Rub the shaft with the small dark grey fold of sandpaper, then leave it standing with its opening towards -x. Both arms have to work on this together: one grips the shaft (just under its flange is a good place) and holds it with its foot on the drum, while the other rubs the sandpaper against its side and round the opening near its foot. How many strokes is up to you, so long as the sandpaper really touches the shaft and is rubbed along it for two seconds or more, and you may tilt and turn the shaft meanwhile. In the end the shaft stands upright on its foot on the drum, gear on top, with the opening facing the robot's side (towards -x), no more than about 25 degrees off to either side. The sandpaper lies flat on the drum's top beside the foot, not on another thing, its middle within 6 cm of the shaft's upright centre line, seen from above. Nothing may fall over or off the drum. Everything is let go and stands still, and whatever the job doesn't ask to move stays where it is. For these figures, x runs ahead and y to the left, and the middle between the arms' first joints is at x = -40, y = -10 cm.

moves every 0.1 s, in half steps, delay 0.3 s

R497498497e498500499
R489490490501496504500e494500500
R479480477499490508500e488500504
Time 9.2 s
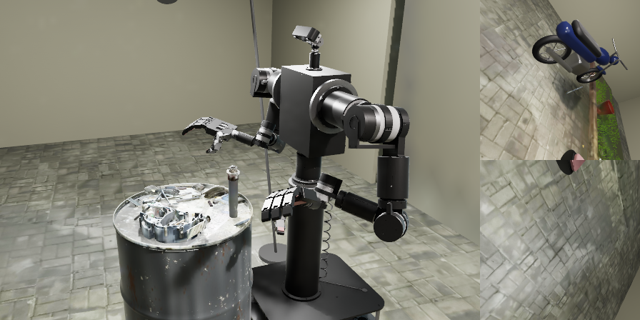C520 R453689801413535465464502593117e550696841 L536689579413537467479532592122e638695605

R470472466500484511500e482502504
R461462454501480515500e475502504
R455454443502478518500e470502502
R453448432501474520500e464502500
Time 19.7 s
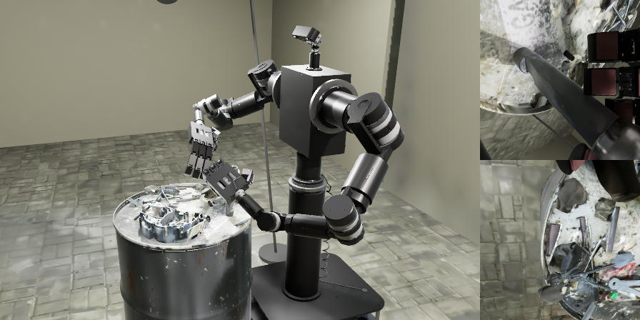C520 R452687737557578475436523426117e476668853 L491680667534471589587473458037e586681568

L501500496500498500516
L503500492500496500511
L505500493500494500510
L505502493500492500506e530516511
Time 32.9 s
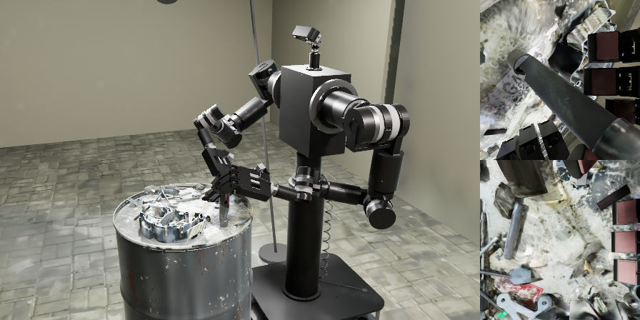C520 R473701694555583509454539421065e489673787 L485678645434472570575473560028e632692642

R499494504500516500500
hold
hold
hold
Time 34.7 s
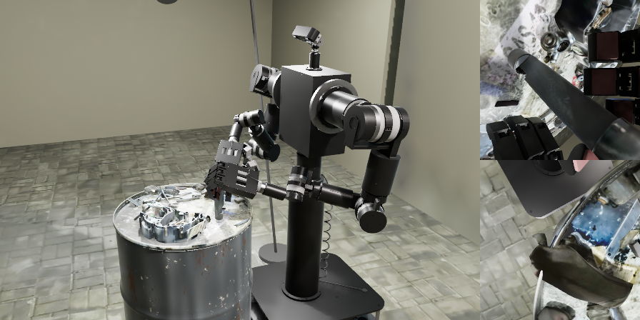C520 R496703720561564452421552469113e542694802 L477678662452470582586468539028e622695638

R506518500 L488502526
R501518496 L495504513e491504490
R501516496 L499506504e496506482
R499512497 L500506500
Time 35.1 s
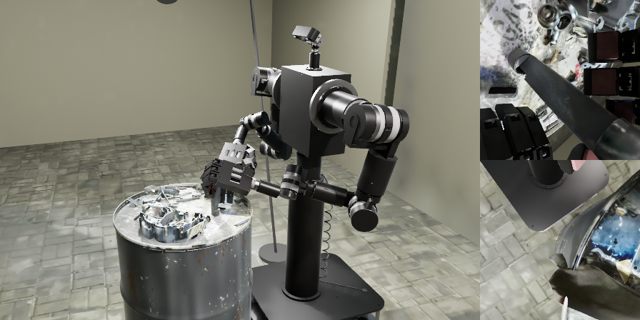C520 R499707722560561448421555473117e554694804 L473679670454470584587468537028e617695639

R499508497 L500510500
R499504496e506496489 L500506500
R498502493e505496487 L500502500
R498500487
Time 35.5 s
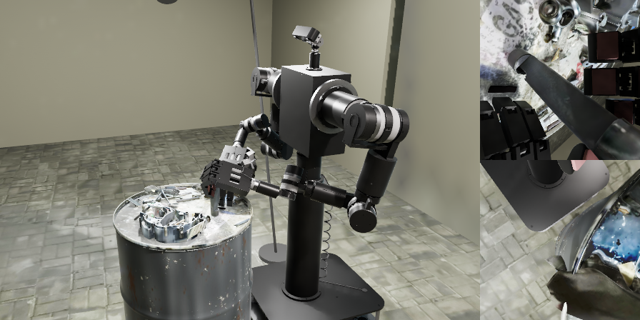C520 R499710722560561448421555473117e555693805 L473680671454470584587468537028e617695637

R495500483
R494500481
R493498478
R494498481
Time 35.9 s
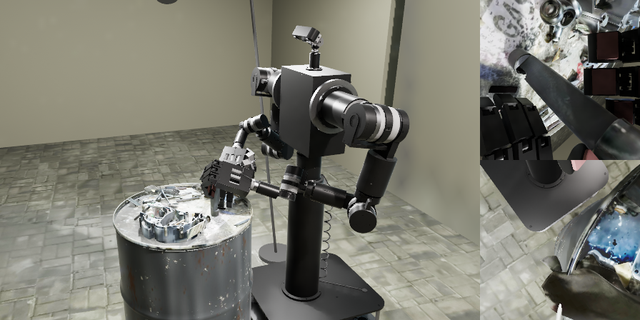C520 R499710719560561448421555473117e556693802 L473680671454470584587468537028e616696637

R497498486
R498500493
hold
hold
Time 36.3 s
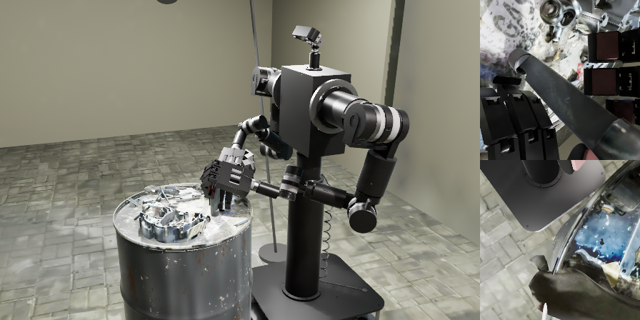C520 R497710716560561448421555473117e554692800 L473680671454470584587468537028e616696637

hold
R498500493 L498502499
R497500486 L498502499504500499500
R496498488
R495498492 L498502499
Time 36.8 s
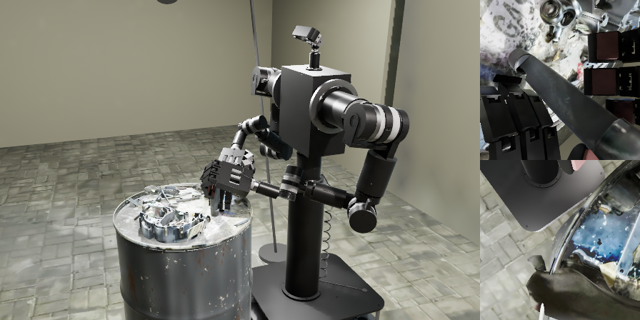C520 R497710715560561448421555473117e554692799 L473681671454470583587468537028e616696637

R494500493e482504504
R494500493e482504504 L498500499
R491500495
R494500493
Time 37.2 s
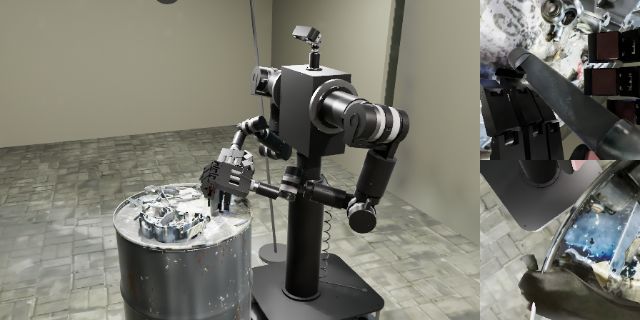C520 R496710712560560448421555473117e552692798 L473681671454468583587468536028e616696636

R496500494
R498500495
R492500497
R486500497
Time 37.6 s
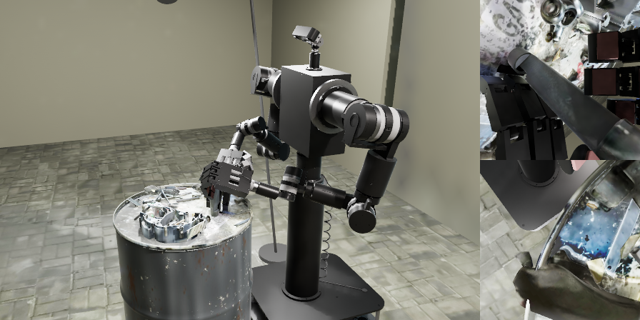C520 R495710711560561448421555473117e550692798 L472681671454468583587468536028e616696636

R486500497 L499500497
R490500498 L499500496
R503500497 L499500497500502500500
R515500493
